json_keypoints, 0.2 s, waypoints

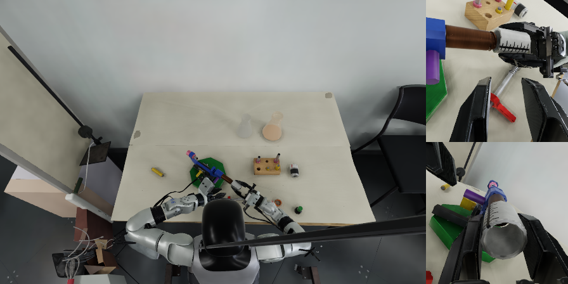R 275 -65 105, 57 81 17, 67 -57 48, 30. L 240 -3 117, 38 -83 -41, -77 -53 35, 27. Camera -96 17 1053, 53 1 -85, -3 -100 -3
{"right": {"points": [207.0, -162.0, 84.2, 258.3, -51.1, 93.2, 291.5, -79.5, 116.8]}, "left": {"points": [194.7, 96.7, 166.6, 222.0, -15.1, 125.3, 258.2, 9.6, 108.9]}}

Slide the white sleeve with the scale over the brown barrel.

{"right": {"points": [211.2, -156.6, 83.9, 272.4, -54.1, 99.3, 285.7, -65.4, 109.0]}, "left": {"points": [194.8, 96.7, 166.8, 221.7, -15.3, 125.7, 258.7, 9.9, 109.0]}}
